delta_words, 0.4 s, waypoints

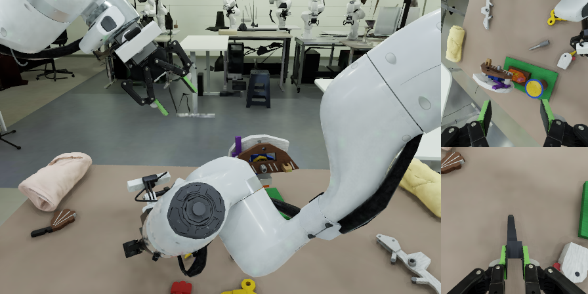R -148 487 499, -36 71 61, 87 2 50, 22. L -85 204 612, 60 80 -5, -74 53 -40, 70. Camera 541, 0 45 89, 100 0 0

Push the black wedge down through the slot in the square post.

R right 1 up 12 near 1 tipaway 0 close 22 L right 0 tipaway 0 open 1
